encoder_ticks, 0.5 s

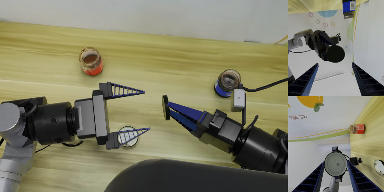R joints 1 -19 9 -95 -113 60 -100, 325 -13 173, 42 91 0, 0 0 -100, 54. L joints -2 15 4 -86 110 80 16, 312 46 173, 26 -97 0, 96 26 9, 79. Camera 123 22 884, 30 4 -95, 12 -99 0
2056,1827,2155,962,765,2725,905,54,2022,2216,2094,1073,3297,2961,2235,79

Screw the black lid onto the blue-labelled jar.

2055,1822,2162,963,761,2720,903,42,2009,2196,2074,1074,3274,2938,2232,78
